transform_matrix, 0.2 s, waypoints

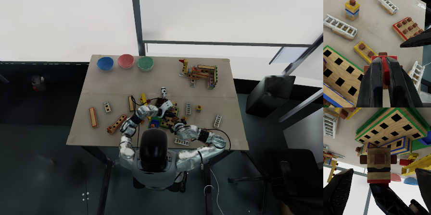R 269 -106 138, 67 16 -72, -41 89 -19, 73. L 310 -95 153, 14 -84 -53, -90 -33 28, 6. Camera -180 -18 1139, 48 0 -88, 4 -100 2
right matrix: -0.613 -0.413 0.674 0.269 -0.424 0.891 0.161 -0.106 -0.667 -0.187 -0.721 0.138; gripper: 0.073
left matrix: 0.407 -0.903 0.140 0.310 -0.441 -0.328 -0.835 -0.095 0.800 0.278 -0.532 0.153; gripper: 0.006

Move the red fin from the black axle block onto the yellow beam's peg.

right matrix: -0.617 -0.405 0.675 0.271 -0.419 0.895 0.154 -0.108 -0.666 -0.188 -0.721 0.138; gripper: 0.075
left matrix: 0.401 -0.906 0.139 0.310 -0.440 -0.323 -0.838 -0.096 0.804 0.275 -0.528 0.154; gripper: 0.000
